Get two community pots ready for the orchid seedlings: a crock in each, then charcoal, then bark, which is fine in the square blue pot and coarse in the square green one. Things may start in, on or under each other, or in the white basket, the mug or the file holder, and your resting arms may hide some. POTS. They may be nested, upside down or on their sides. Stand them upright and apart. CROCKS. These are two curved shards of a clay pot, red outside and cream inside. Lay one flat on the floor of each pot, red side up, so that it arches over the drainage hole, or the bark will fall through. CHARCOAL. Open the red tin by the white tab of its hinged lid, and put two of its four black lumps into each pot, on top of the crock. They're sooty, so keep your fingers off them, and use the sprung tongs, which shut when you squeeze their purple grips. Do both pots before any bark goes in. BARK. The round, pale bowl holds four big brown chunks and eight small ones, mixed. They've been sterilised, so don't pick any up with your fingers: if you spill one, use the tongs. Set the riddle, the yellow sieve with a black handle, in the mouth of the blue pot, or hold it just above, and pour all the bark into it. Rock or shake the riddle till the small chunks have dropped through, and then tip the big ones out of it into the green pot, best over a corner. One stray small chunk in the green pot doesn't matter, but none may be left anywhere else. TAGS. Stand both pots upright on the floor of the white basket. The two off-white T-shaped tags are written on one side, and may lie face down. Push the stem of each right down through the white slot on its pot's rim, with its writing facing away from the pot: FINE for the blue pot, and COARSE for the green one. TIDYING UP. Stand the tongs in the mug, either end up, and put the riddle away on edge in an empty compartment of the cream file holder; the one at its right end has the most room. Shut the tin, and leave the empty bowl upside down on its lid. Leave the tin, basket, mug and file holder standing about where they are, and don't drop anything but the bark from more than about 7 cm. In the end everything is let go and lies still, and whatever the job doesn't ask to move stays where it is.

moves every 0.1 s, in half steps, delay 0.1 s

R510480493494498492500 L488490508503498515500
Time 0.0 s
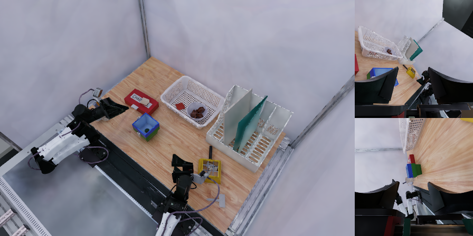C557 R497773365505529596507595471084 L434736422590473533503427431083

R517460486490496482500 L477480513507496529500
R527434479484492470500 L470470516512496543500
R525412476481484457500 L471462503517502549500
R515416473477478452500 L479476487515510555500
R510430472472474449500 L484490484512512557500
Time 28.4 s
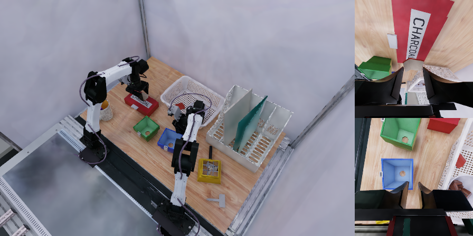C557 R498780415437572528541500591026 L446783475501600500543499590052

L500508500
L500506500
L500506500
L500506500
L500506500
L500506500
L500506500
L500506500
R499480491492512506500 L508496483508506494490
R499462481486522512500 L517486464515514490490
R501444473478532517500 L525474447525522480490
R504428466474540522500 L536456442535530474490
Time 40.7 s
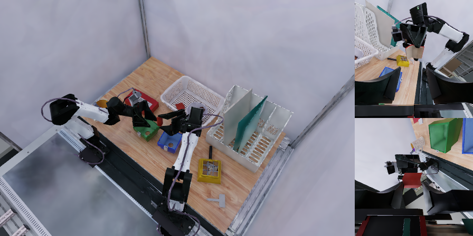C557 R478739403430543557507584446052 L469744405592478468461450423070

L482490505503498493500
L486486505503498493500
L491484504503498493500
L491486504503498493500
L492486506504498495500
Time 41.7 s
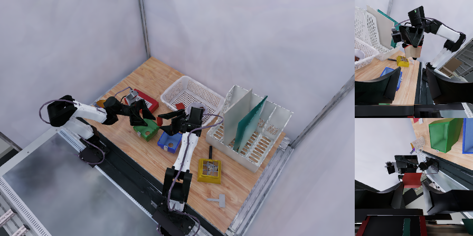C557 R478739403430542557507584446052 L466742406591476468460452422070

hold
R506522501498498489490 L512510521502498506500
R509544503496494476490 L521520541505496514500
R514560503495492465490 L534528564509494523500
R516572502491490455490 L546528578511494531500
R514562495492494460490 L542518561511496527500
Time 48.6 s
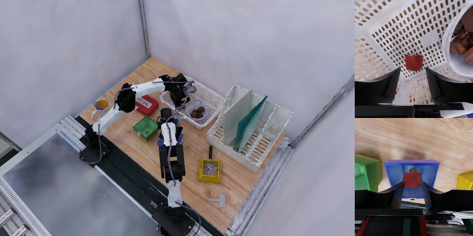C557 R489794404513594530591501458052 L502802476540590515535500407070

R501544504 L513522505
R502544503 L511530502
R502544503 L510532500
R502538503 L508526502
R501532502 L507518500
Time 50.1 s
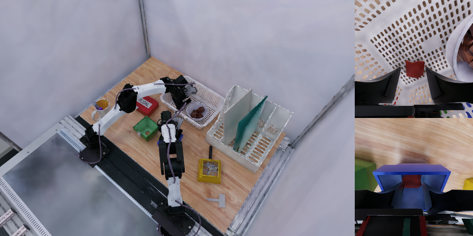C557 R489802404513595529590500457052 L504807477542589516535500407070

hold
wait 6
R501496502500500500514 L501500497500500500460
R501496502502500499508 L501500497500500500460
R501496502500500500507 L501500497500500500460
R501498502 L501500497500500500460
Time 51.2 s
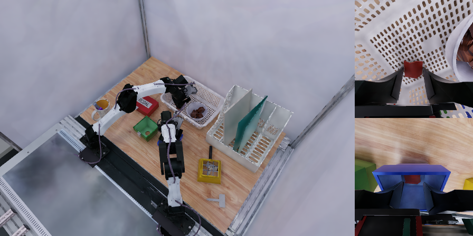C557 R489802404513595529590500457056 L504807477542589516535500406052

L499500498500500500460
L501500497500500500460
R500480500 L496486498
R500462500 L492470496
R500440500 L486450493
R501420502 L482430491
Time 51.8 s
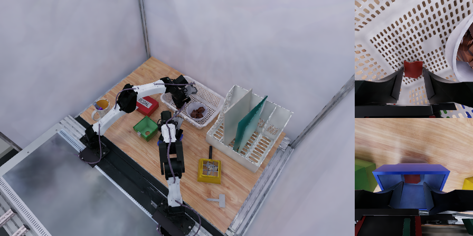C557 R489801404514595528590500457057 L504807477542589516535500406052

R501404502 L475408488
R501400497 L473388489
R501426494 L484390494
R500454490 L494396502506500491490
R501480487 L502408506507500488490
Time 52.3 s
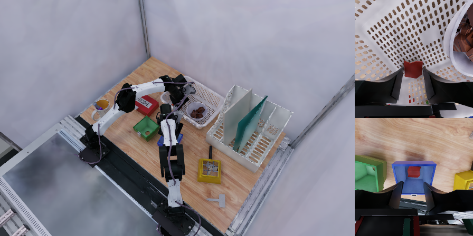C557 R489787406513594530590501457058 L500803474538592513535499406052

R500488490 L503420508508500490490
R499486496 L504424507508500490490
R500486500 L506422508507500488490
R500486500 L508426509508500487490
R499486503 L506442508508500490490
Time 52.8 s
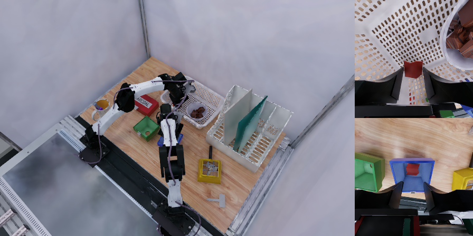C557 R489787404514595527590499457058 L500798474539591514535499406052

R499490503 L503470505504500495490
R499492503 L501502504
R499496503 L497526502
L493534500496500508490
L494536499496500508490
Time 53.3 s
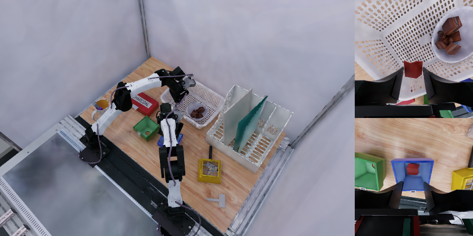C557 R489785404514595529590500457058 L502788475545588518535501406052

L496536501497500507490
L497532502
L498524501
L499514503
L501508502
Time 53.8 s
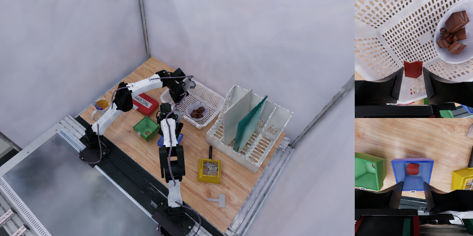C557 R489785404514595529590500457058 L501791475542589516535500406052

L499508503
L499508503
L499504503
hold
hold
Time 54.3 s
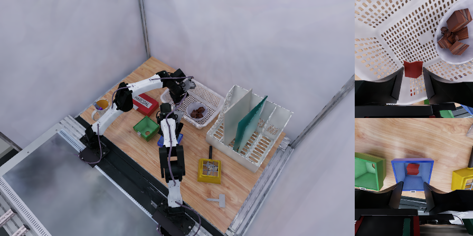C557 R489785404514595529590500457058 L501792475542590516535500406052

hold
hold
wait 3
R500478500 L493474497
R500456500 L489454495
R507428493500504500500 L480424492
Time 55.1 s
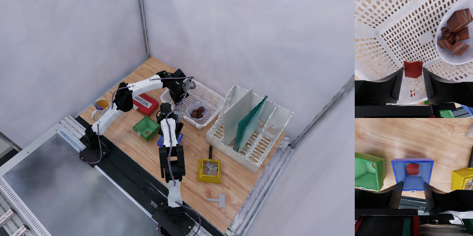C557 R489784405514595529590500457058 L501793475542590516535500406052

R515412483 L475392488
R537428458496510498500 L467380484501504497490
R558446439494512499500 L457386476499510498490
R565470432492512498500 L444416471496512505490
R570492426489512498500 L435420462497516502490
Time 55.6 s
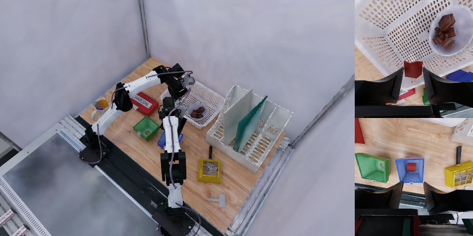C557 R494769403515593533588503453058 L498781473542589516533501406052

R568512425487508499500 L432416457498520497490
R568524422487506499500 L430414451498524494490
R547522444488502501500 L465418470503520486490
R546518450493500500500 L471432469503524483490
R547520451493498500500 L460452459499528488490
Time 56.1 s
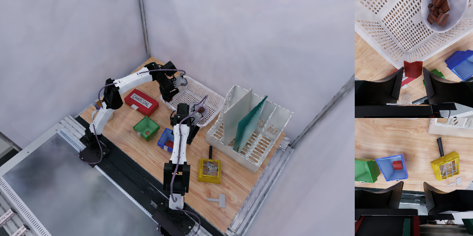C557 R508766391519593530583501444058 L486772467539591510523501403052

R559528441493500500500 L440464444498534494490
R548522457 L460454459500526490490
R546520461498498501500 L466450460503528486490
R547522463498496501500 L468456456500530486490
R558528451497498502500 L452472443498536489490
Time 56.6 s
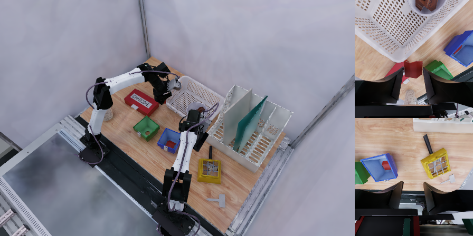C557 R518767382521594528580500441058 L476770459540592504508501400052

R547524463 L464472454498528489490
R546520464498496501500 L470472455498530489490
R546522464498494501500 L473476453499532488490
R558526453497496502500 L463488443496536491490
R547522463 L472486451497528492490
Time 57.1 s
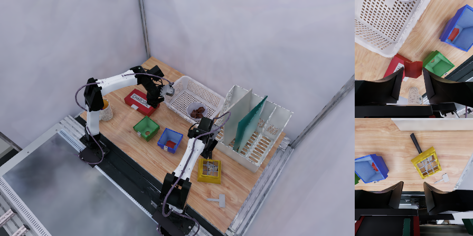C557 R530769373522594527578500437058 L468771452539592496491500400052

R546520464497494502500 L477484452496530491490
R547518463498492504500 L480490446498534489490
R550518456498494504500 L473500436494538492490
R540518466 L472508423494546492490
R513518487499490503500 L478512418494552492490
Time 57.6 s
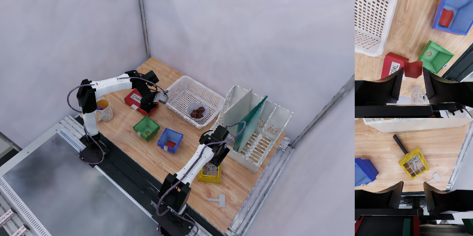C557 R542769363524594525574499433058 L461774444537592489474499403052

R495518503499488503500 L482522416494554492490
R492518506499490506500 L488522421494552492490
R492518506498492504500 L493518432493544490490
R493518504498492504500 L500502454493532490490
R493518504498494504500 L501496458495524489490
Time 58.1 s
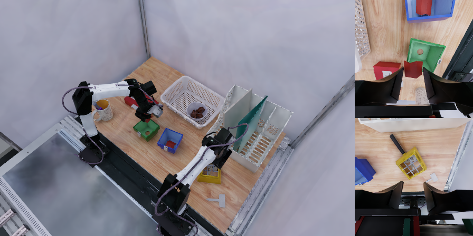C557 R543769362524594526576499435058 L456781433532592478449497414052

R496514505 L502492460493522490490
R496508505 L497496453493520493490
R498506504 L497494456493518493490
R499506503 L496494459493516493490
R500506500 L496494462491514494490
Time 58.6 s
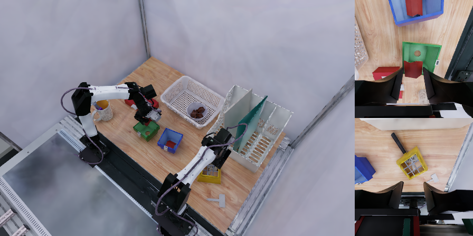C557 R543771362522594526577500436058 L455784429530592475440498420052

L499492462492514496490
L497492461492514496490
L497492463492512496490
L496490469492508496490
L498486475492506496490
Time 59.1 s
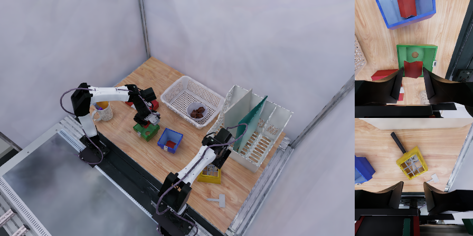C557 R543771363522594526577500437058 L455785426529592473436498424052

L500482478491504494490
L499482477492504496490
L499482477492504496490
L498486479492504496490
L496492483493502500490
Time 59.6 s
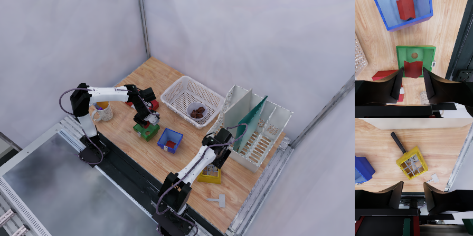C557 R543771362522594526577500437058 L455784425531591472434499424052

L495498489
L493502493
L495502496
hold
hold
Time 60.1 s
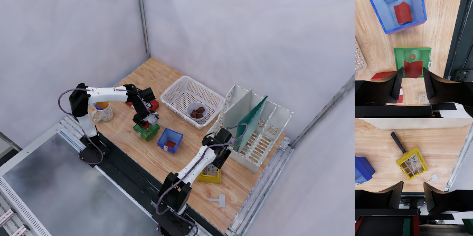C557 R543771362522594526577500437058 L454783423531590469434497425052

L502502503
L502502503
L503502505
L503502505
L502502503
L502502503
L502500503
L502518506
L500536507
L500554507
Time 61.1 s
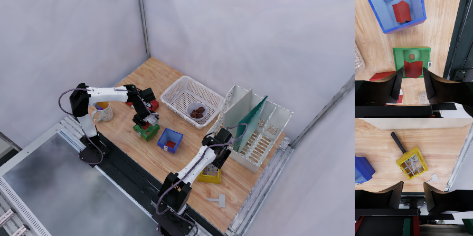C557 R543771362522594526577500437058 L454784423530590469434496425052

L496568508
L497556507
L503548508
L506540508503500493490
L503540508504500495490
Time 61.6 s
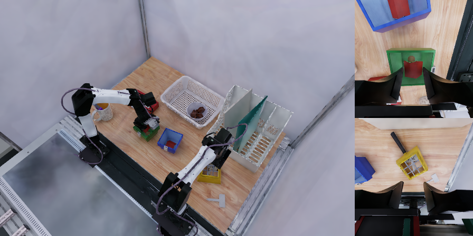C557 R543771362522594526577500437058 L454792423529590468434495425052

L499540506
L500536507
L500532507
L497532507
L496532505
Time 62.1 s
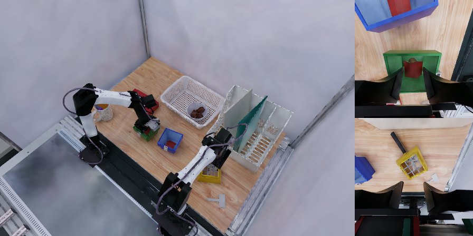C557 R543771362522594526577500437058 L455797423530590469434496425052

L495530506
L495524506
L495518506
L493514504
L492514503
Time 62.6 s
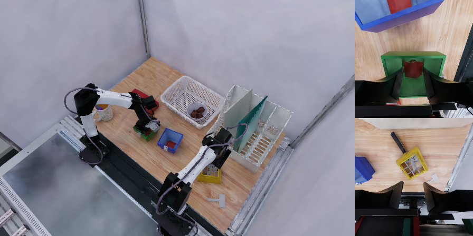C557 R543771362522594526577500437058 L455800423530590469434497425052

L492512503
L496506505
L500500507
L501500504
hold
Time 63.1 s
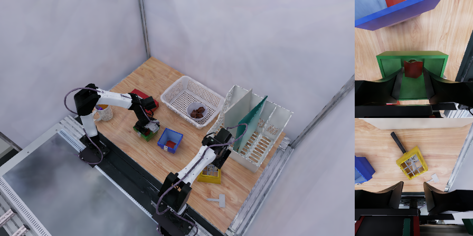C557 R543771362522594526577500437058 L454801423530590469433497425052

hold
hold
L498500501500500500514
L498500501500500500507
L498500501500500500506
hold
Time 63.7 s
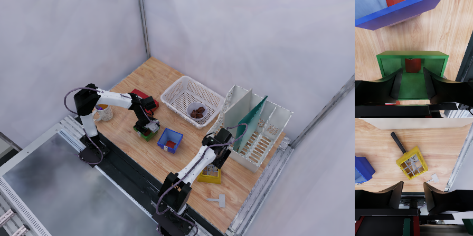C557 R543771362522594526577500437058 L454801423530590469433497425055

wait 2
L498482501
L498466501
L498442501
L501420502
L504400502
L504390502
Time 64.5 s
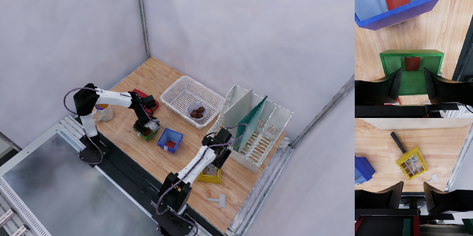C557 R543771362522594526577500437058 L454797423529590469433496426057

L497416499
L493444497
L488468496
L492474496
L497474499
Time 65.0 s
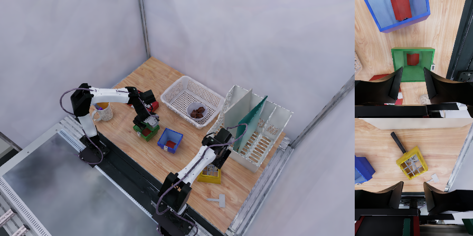C557 R543771362522594526577500437058 L454788423529590469433496426057

L501474502
L504474502
L504478502
L503486501
hold
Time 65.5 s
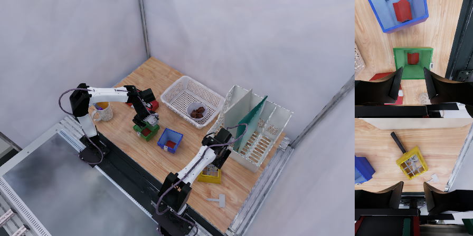C557 R543771362522594526577500437058 L454785424531590469433498426057

hold
L501504502
L503504501
L503504501
L503504501
L503504501
L503504501
L503504501
L503504501
L503482501
L503458501
L498442504501488494500
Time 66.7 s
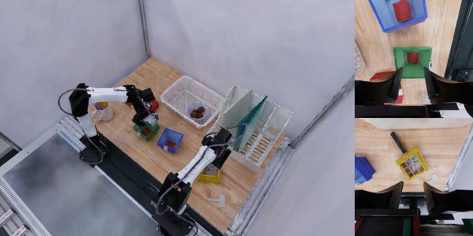C557 R543771362522594526577500437058 L454783424531590470433498425057

L485438503500474490500
L467450505499462488500
L459454511502454484500
L454476514500450483500
L457494519499448484500
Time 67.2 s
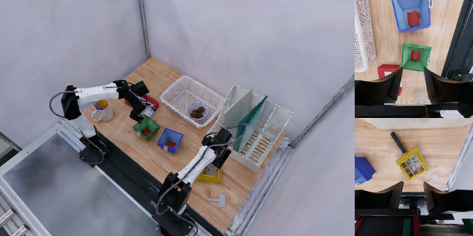C557 R543771362522594526577500437058 L453771426544587477446506416057

L462504526500448483500
L465504531501446480500
L468506534503446479500
L469506536503446476500
L470508537505448475500
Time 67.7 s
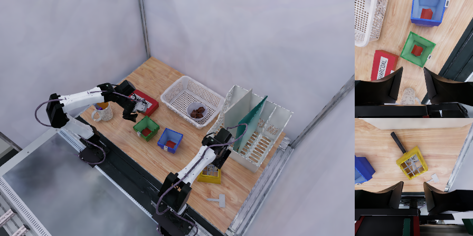C557 R543771362522594526577500437058 L443770430558581493475510404057

L471512539505448475500
L469514540505448475500
L472514544505448475500
L470516545505446475500
L471516546505446475500
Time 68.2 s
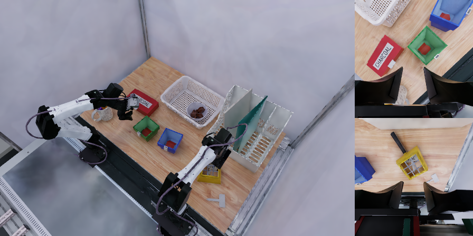C557 R543771362522594526577500437058 L435772436568572515507514401057

L472520548505446475500
L470520549504448473500
L472522551505448472505
L472522551505446472505
L477522552508448473500
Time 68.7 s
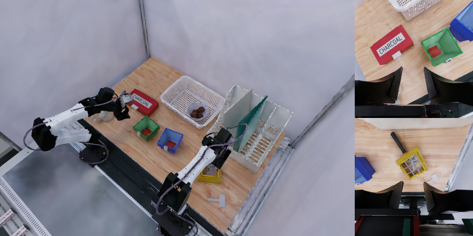C557 R543771362522594526577500437058 L428776442569563537538512408060

L478522553508446473500
L479524558508446473500
L480524560509444470500
L488528564509444470500
L496528561510446472500
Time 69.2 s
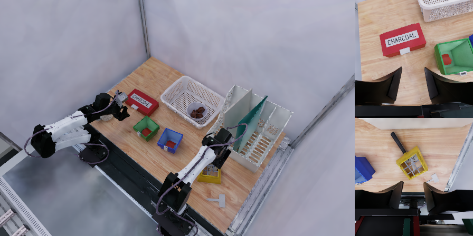C557 R543771362522594526577500437058 L423782449563553557564507423062

L503516554512456475500
L508512548511468480500
L514504539510480483500
L514504534510486486500
L514508527509490489500
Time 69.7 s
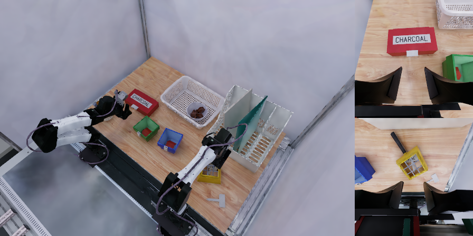C557 R543771362522594526577500437058 L423787456554548569578502437062

L510508522510492490500
L507508522509492492500
L508508519509494492500
L507508517507494493500
L505504514507494493500
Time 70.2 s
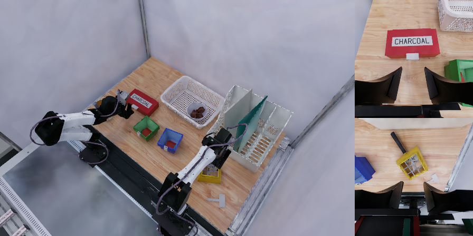C557 R543771362522594526577500437058 L425790459553547570579502439062

L501502509507494493500
L497498507507494493500
L496502505505494494500
L495504503504494495500
L495504503505494497500
